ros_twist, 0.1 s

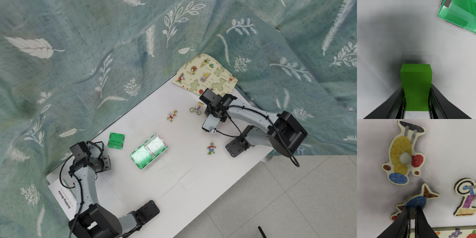R 190 -259 30, 5 1 -100, 87 48 5, 10. L 299 304 28, 2 0 -100, -39 -92 -1, 29. Camera 126 -4 1091, 13 -9 -99, -58 -82 0

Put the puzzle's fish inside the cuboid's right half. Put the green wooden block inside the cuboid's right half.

right_twist: {linear: {x: 0.004, y: 0.013, z: 0.059}, angular: {x: 0.01, y: -0.02, z: -0.11}}
right_gripper: {position: 0.003}
left_twist: {linear: {x: -0.024, y: -0.043, z: 0.101}, angular: {x: -0.02, y: 0.04, z: 0.14}}
left_gripper: {position: 0.023}
